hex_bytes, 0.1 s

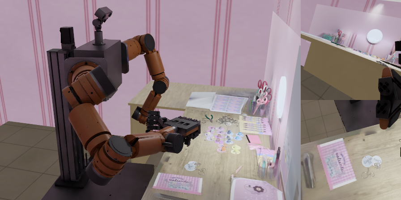R 136 741 1418, -14 98 17, -95 -8 -29, 51, tips -96 -73 150, -104 -125 153, -80 -143 151, -37 -90 44, -19 -109 35. L 111 837 1769, 96 20 -22, 7 -87 -49, 36, tips -96 78 146, -93 111 147, -69 129 147, -37 91 42, -18 109 34. Base. Camera 856, 0 34 94, 100 0 0

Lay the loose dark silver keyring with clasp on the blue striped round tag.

800800800800800800AB68008008008008008008008008008008008008008008007F97F58007CF80E7F5C51800800800800800800800800800800800800800800800800800800
